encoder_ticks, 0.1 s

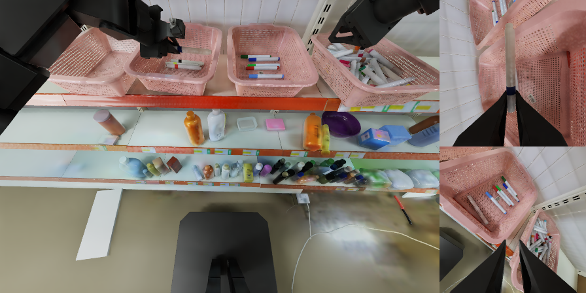R joints -110 57 105 -122 -69 -22 64, 575 -225 202, 70 5 -71, 56 -66 51, 22. L joints 70 -42 -56 89 22 -55 -36, 670 159 125, 60 -43 -67, -70 13 -71, 14. Torso joints 40. Base. Camera 218 26 338, 50 0 -87, 1 -100 0
792,2698,3245,661,1261,1801,2771,22,2848,1573,1414,3065,2301,1424,1636,14,40,0,0,2048

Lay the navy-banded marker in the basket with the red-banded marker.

803,2729,3249,650,1275,1782,2755,22,2873,1575,1392,2976,2371,1366,1610,0,40,0,0,2048
